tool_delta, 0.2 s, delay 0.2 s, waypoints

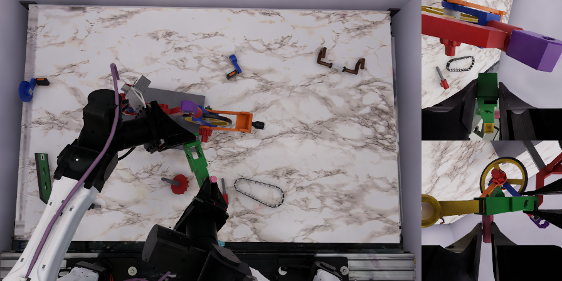R 0 622 -46, -8 85 52, -82 -36 45, 13. L -49 647 66, 82 49 29, 46 -87 17, 24. Camera 853, 1 100 8, 100 -1 0

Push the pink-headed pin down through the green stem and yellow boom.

R499501498500500500515 L501500500500500500476
